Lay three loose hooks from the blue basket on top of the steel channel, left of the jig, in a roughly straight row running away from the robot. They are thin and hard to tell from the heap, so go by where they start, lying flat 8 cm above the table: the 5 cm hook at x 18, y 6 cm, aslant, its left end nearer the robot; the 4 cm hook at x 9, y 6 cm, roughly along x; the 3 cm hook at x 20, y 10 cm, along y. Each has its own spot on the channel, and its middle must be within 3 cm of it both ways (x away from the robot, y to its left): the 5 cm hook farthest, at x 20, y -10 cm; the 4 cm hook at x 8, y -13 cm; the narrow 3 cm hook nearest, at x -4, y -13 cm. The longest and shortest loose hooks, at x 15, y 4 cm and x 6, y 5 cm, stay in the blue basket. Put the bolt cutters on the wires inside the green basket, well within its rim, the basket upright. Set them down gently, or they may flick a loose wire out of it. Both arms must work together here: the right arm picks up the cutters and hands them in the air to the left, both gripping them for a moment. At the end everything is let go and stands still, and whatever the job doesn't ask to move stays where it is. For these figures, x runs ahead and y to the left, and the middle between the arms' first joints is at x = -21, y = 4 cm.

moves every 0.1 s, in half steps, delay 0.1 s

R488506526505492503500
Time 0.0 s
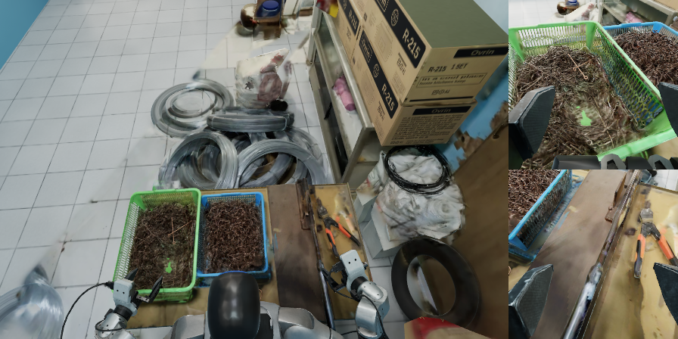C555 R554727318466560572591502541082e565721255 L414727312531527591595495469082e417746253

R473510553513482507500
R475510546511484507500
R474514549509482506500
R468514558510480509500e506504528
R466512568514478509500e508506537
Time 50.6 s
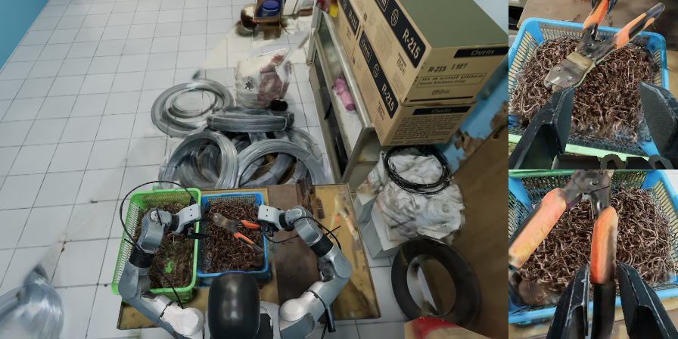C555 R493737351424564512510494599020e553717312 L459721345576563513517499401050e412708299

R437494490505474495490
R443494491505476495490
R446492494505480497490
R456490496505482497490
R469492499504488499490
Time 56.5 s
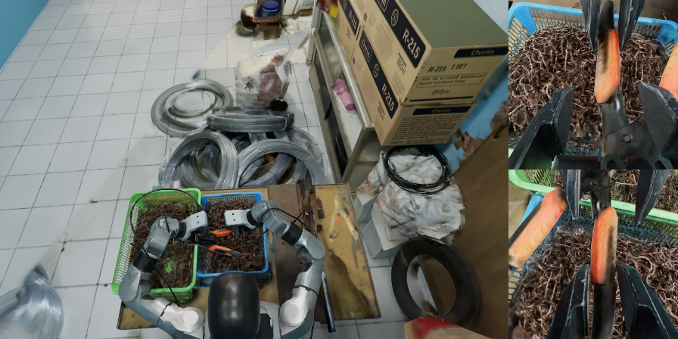C555 R472736346428569491479492597020e537714322 L462732345576563515519500402050e411713297

L502512498
L500512498
L500512498496500501460
L500510498496500501460
L498508498498498502465
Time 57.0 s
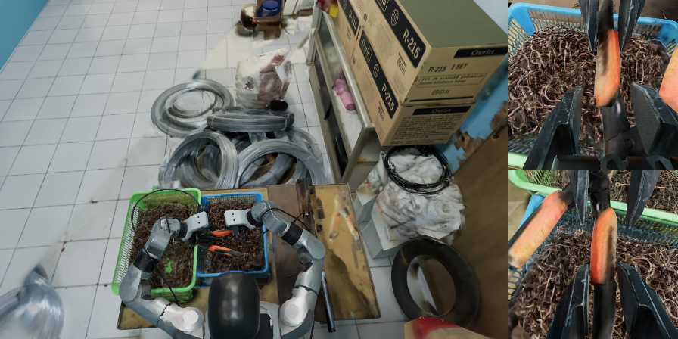C555 R471736347428568491479491597020e537714322 L463733345577563514518500402030e411714298

L498506500498498500477
L498506500498498500477
L498506500498498500477
L498506500
L496506499
L496506499
L496506499
L496506499
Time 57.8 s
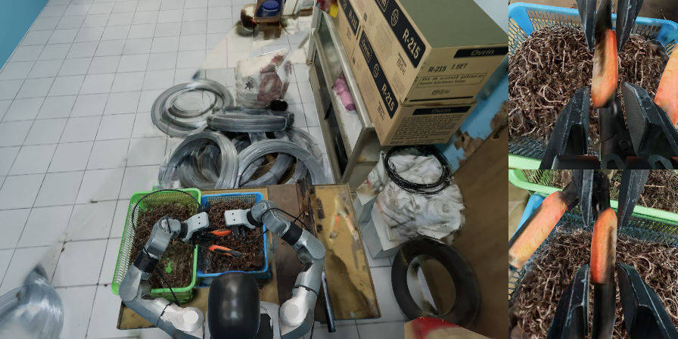C555 R472736347428569491479491597020e537714322 L463734344577563514518500402024e411714298

L496504499
L498504500
L498504500
L496504499
L498506500
L498504500
L498504502
L498504502
R500500500500500500526 L498506500
R500500500500500500526 L498504500
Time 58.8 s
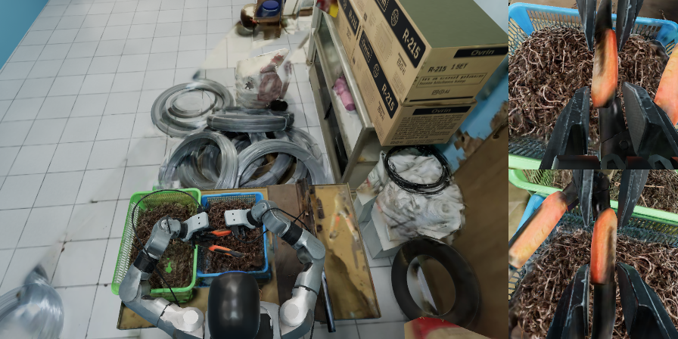C555 R471736346427568491479491597022e537714322 L463734344577562514518500402024e411714297

R503502503500502498520
R505510505 L500494500
R505510505 L502494500
R503508503 L502494500
R503508503 L502496500
R509498504 L502496500
R516488504 L502494500
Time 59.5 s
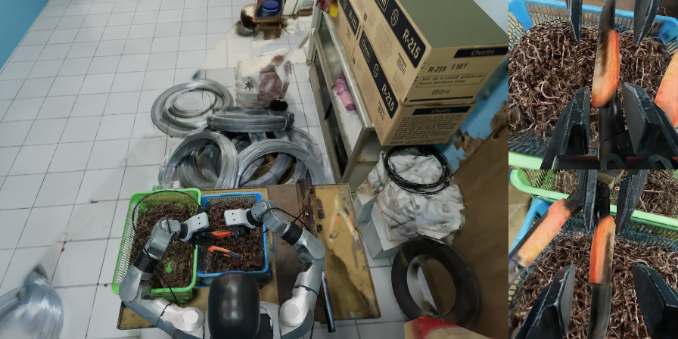C555 R471735346427568490478490597044e537714322 L462735344576563514519498402023e410714297

R519480504 L502494500
R519478504 L502494500
R521482505496506501500 L495494503502496500490
R527488506495510503500 L490492506502492500490
R530490505495510505500 L486490507502488498490
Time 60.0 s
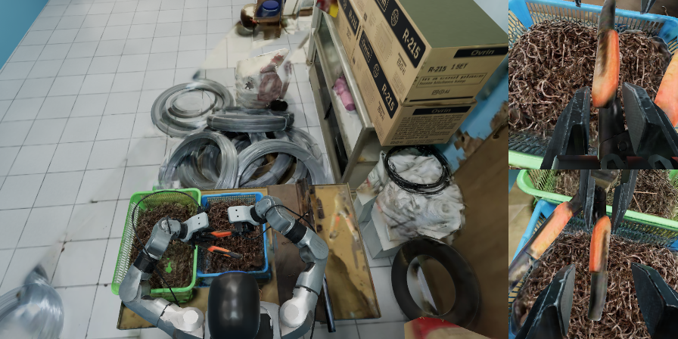C555 R475729347427567492480490597044e538711322 L462735345576564515521498402023e410714297

R530492503495510505500 L486488507502488498490
R524496503495508503500 L490486506503492497490
R526502504493510503500 L488486508503488497490
R530508505493512505500 L483484511503484497490
R534510504492516506500 L479484512502480498490
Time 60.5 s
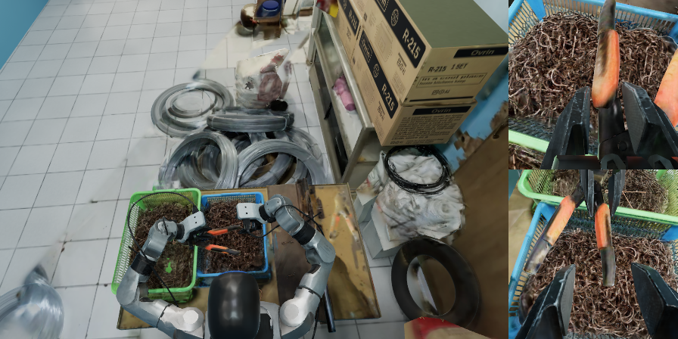C555 R481727348424564495486491599044e543711319 L458735346574564522530498405023e409713295

R534508504492516506500 L481484512502482498490
R528506504495514505500 L483486511502484498490
R527508506494514507500 L481486510505484497490
R530510505494514507500 L479486510505482497490
R534510506492516506500 L479486512504480499490
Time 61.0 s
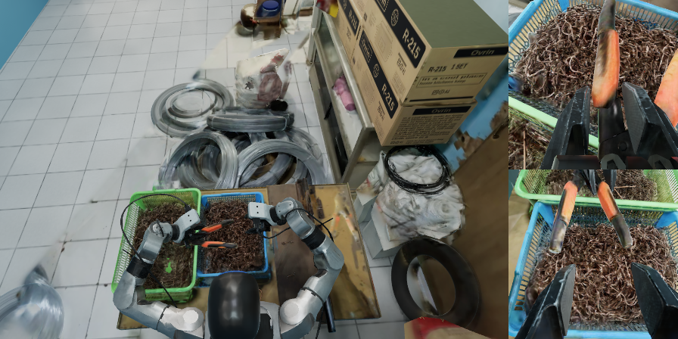C555 R487727349420560501496494600044e549713316 L454734349569565532543498410023e408712293

R534506506494514507500 L481484512504480499490
R528506504494512507500 L483486511502484498490
R530506505494512507500 L481484510505484497490
R530506505495514505500 L479486512505482497490
R534508506495516505500 L476486515507480497490
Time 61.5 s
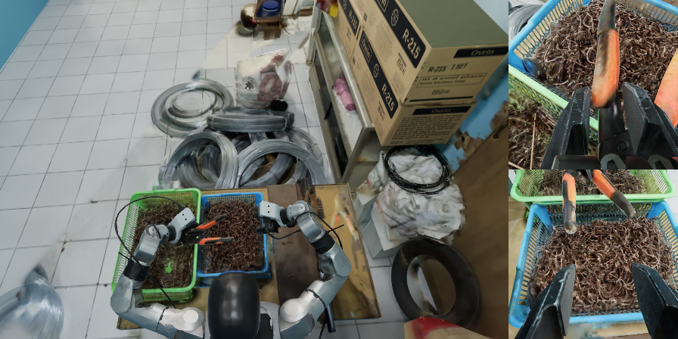C555 R494727349417555506506497600044e554715311 L449734351564565542556499417023e408711290

R534508504495516505500 L478486514504480499490
R530508503495514505500 L481486510504484499490
R530506503497512505500 L479486510504484499490
R532508503497512505500 L479486512506482499490
R536508504497514505500 L476486513506480499490
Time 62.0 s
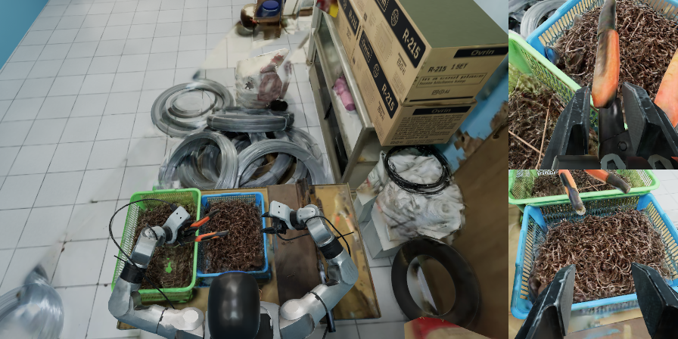C555 R500728350415552513515500599044e558716307 L444733353556565551567500426023e407711288

R534506504497514503500 L476486513506480499490
R528506502497512503500 L481486512507484497490
R531506501497510503500 L479488512507482497490
R533506501497512503500 L476488513506482499490
R536506502500512502500 L474486515506480499490e498506498
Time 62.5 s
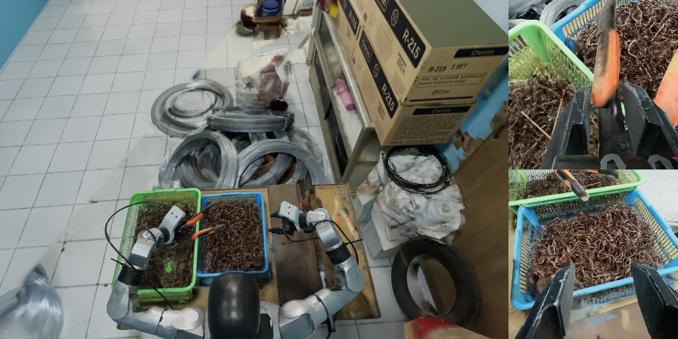C555 R507728350415549520523501597044e561717302 L439734355548565559577502436023e407710287

R538506503500514502500 L474486515506480499490e498508498
R533506501500512502500 L478484514509482498490
R533504501498512502500 L480480514509482498490
R533504501497512503500 L479482512508482500490
R536506502497512503500 L475484513508480500490
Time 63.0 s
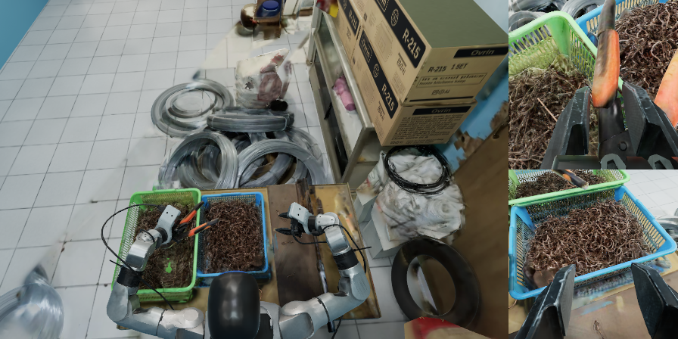C555 R513727350416547527530500595044e564717297 L434734357538564566585503447023e406711286

R539506501499512504500 L473486512508480500490
R533506501500512502500 L477486511506482499490
R533504501500512502500 L475482513508482500490
R534504502498512502500 L473484512508480500490
R539506501498514502500 L471486512508480500490
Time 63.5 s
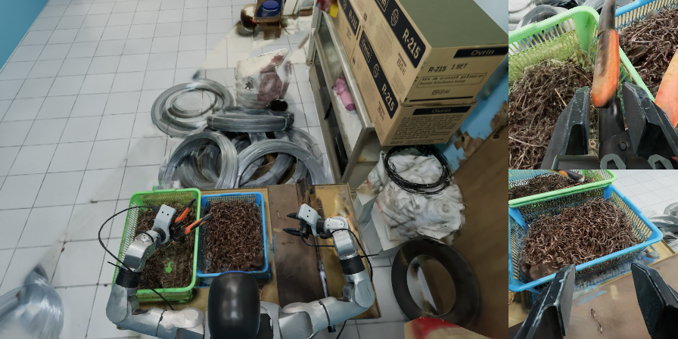C555 R520727351416544533537501593044e566716292 L429734359528564572591505460023e406711285

R541506501498514502500 L471484512508478500490
R533504501498512502500 L475482513510482500490
R533502501500510502500 L471482512510482502490
R533506499498510502500 L467484511510480502490
R537508500498512502500 L463482510510476502490
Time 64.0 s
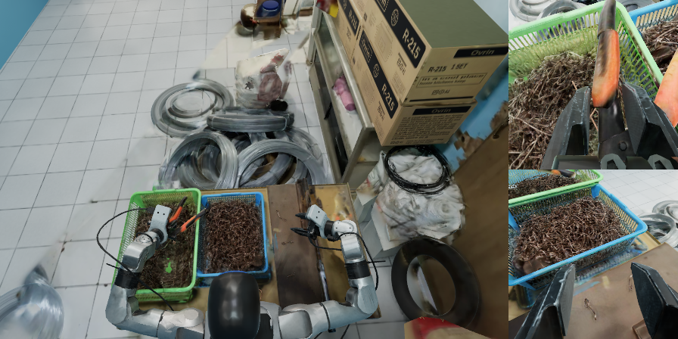C555 R526727351418542540544501590044e567716289 L423735360516564575596508473023e406712285

R537506500498512502500 L463484510510476502490
R527506500498510502500 L475482509510484500490
R516506500498506500500 L472482508510484502490
R508506500 L468482507512482503490e498510498
R506510499 L463484508512478503490e498512498
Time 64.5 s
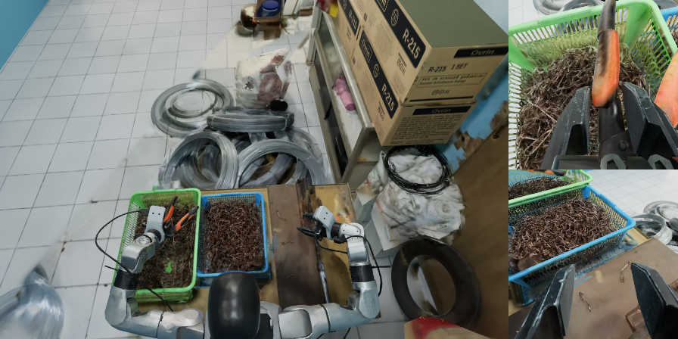C555 R531727351420540545549500587044e568716286 L417736361504563578598511486023e406712284

R506512499494504499500 L461482508511478505490
R506512499494504499500 L467474509511482505490
R507512497494502499500 L470482505510484502490
R507512497495502497500 L467486503510482502490
R506512499495504497500 L463486502509480504490
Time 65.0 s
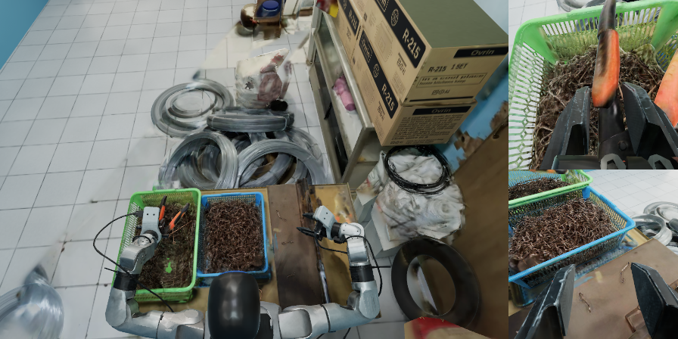C555 R531726351420539545549500587044e568716286 L410737361491562578599514500023e405714283

R506512499495504497500e500506500 L462482504511480507490e498510498
R506512499494504499500e500508500 L462480504513480505490e498514500
R508512500495502497500 L459484501511480507490
R509514498495502497500 L457480500510480509490
R508514500495504497500 L460480503510480509490
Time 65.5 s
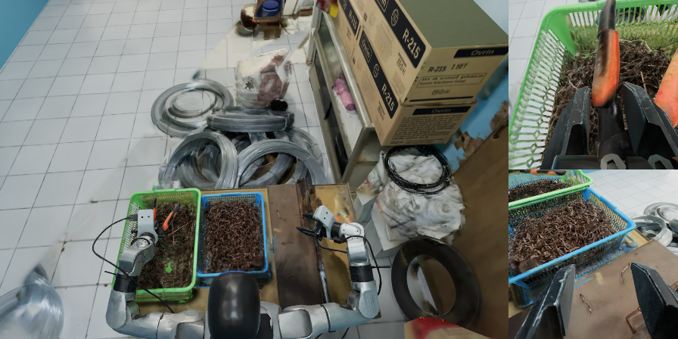C555 R531726351419539545549501587044e568717287 L403739360479560577598518513023e405716282

R508518500495504497500 L458484503511480507490
R506516499495504497500 L459486501511480507490
R507516497495504497500 L469486501509486506490e500514502
R508516500495504497500 L474488504511488507490e500520502
R508514500495504497500 L475496502509488506490
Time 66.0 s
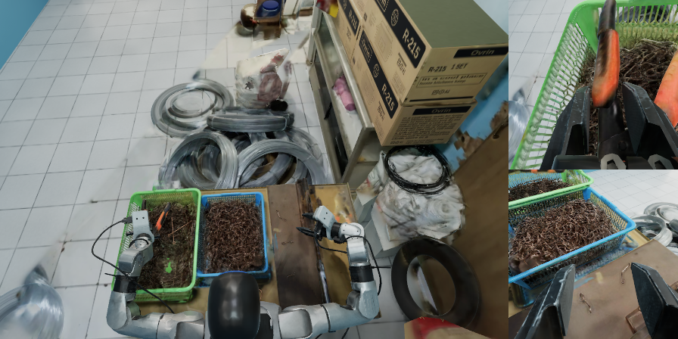C555 R531726351419539544548500587044e568717287 L397740359468558575595520525023e405718282

R508514500495504497500 L468502497508484510490
R508516500492502498500 L473500502508486508490
R508516500493502496500 L473498502510486509490
R508516500495504497500 L475496502510488509490
R509520498493504496500 L482506500506492508490
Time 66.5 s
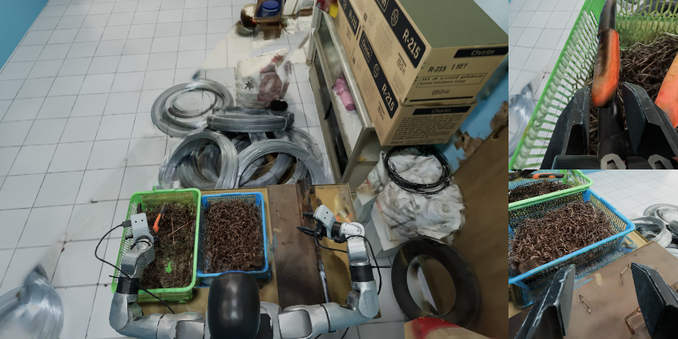C555 R531725351419539544548500588044e568717287 L392745358459556572591524533023e405722282

R507516497495504497500 L493502505509496506490
R506514499495504497500 L495504505509498506490
R506514499495504497500 L495504505507498506490
R508514500495504497500 L494500507507498506490
R508514500495504497500 L496500507507498506490
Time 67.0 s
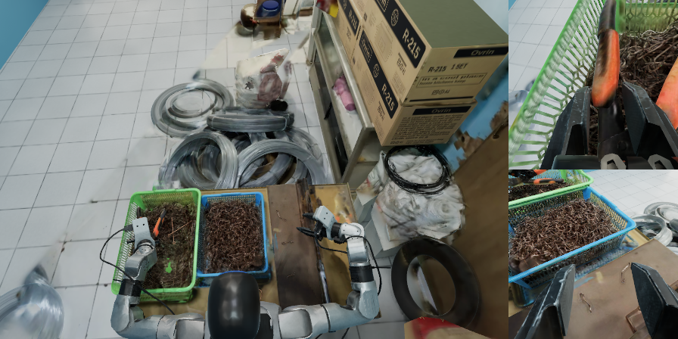C555 R531726351419539544549501587044e568717286 L391751357457556571590525535023e405725281

R508514500495504497500 L495504503505498505490
R508514500495504497500 L495502503505498505490
R508514500495504497500 L497502503505500503490
R508514500495504497500 L497502505505500503490
R506512499 L497496505507500506490
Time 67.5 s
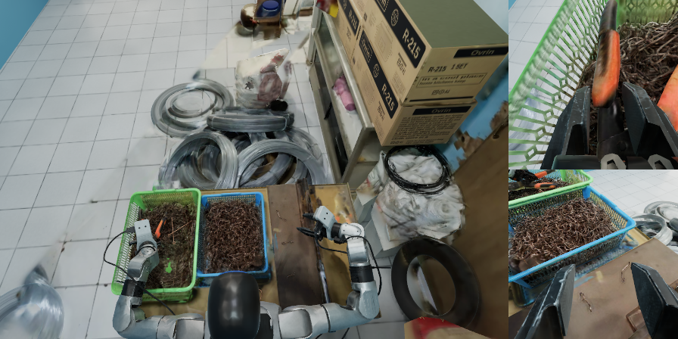C555 R531727351420540545549501587044e568717286 L391755357456556570590526536023e405727280

R504508501 L496494507507500506490
R502504500 L497494505505500505490
L497492505505500503490
L497492505505500503490
L497494505505500503490e502512500
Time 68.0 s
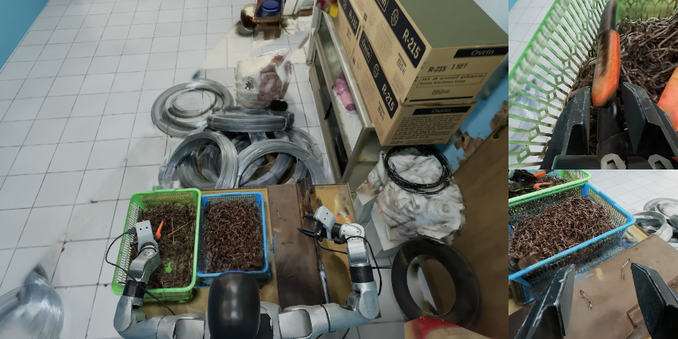C555 R532727351420541545550502587044e568717286 L391757357455555571589526536023e406728280

L497498505
L495500503
L496504499
L496506499
L497510497
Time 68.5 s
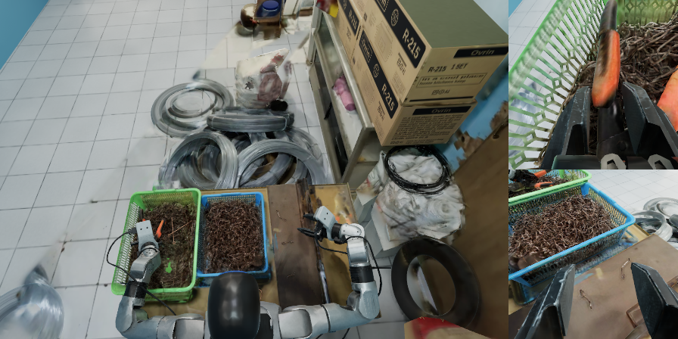C555 R532728351421541545550502587044e568717286 L391757358455553572589526537023e406730280

L497514497
L497514497
L499512496
L499512494
L501514494
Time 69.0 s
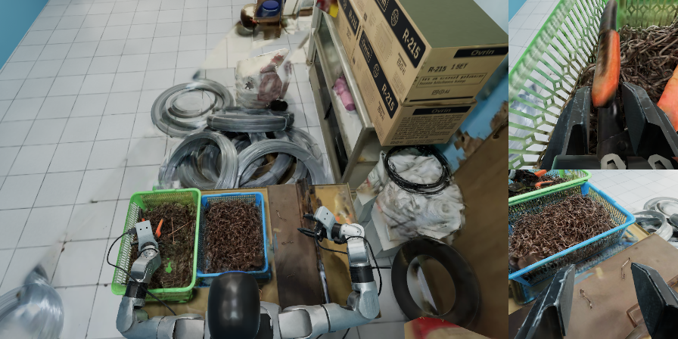C555 R532728351421541545550502587044e568717286 L390757359454551573589525538023e406731280

L501512494
L501512494
L501512494
L501512494
L501512494
L501512494
L501512494
L501510494
L501510496
L501510496
L501510496
L501510494496500499518
L499510494496500499518
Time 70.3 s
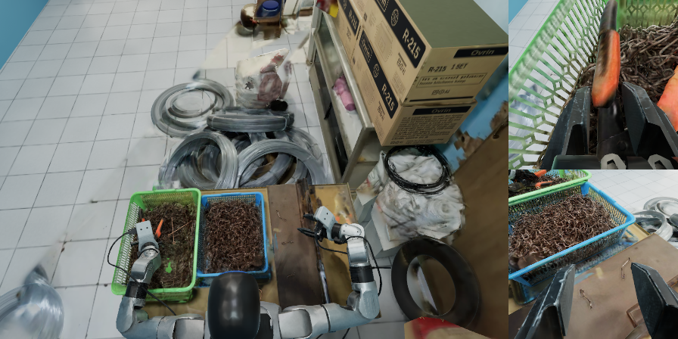C555 R532728351421541545550502587044e568717286 L390757359454551573589526538024e406731280

L501508496498500500515
L502506500
L502506498
L504504499
L504504499
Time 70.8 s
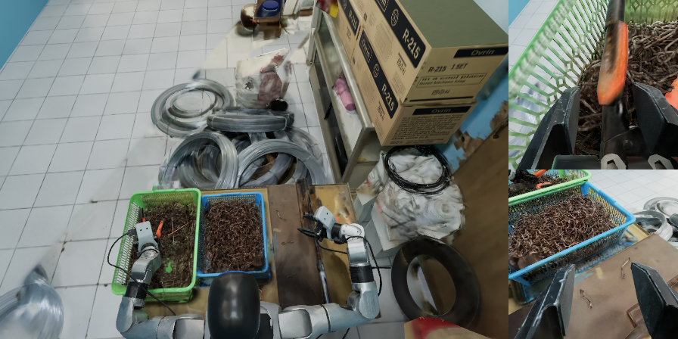C555 R532728351421541545550502587044e568717286 L390758358454551572589527538040e406731280

L502486500
L502474498
L505464497
L504458501
L503450503506500499500
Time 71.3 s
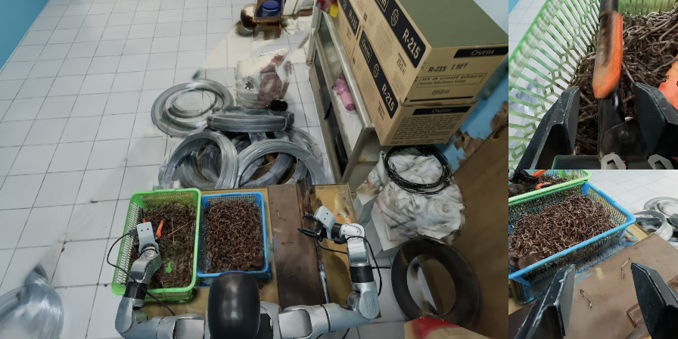C555 R532728351421541545550502587044e568717286 L391758356455555570589527536040e406730280

L503448503508500500500
L503444503508500500500
L503444503508500500500
L504446501508500500500
L504446499511502498500
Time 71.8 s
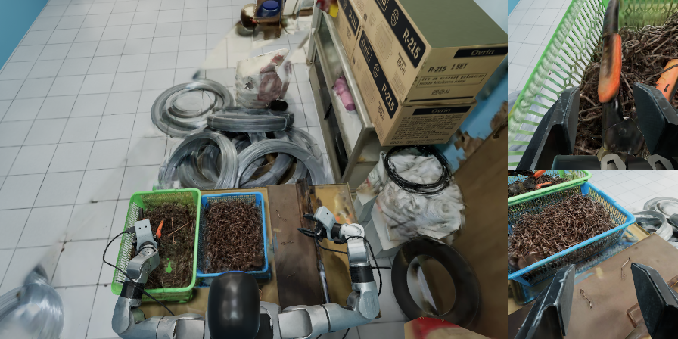C555 R532728351421541545550502587044e568717286 L392751356455555571589527536040e405726279

L504446499512504494500
L505446497512506494500
L507444497514506493500
L507444497514506493500e498498491
L506448501513506495500e500504498
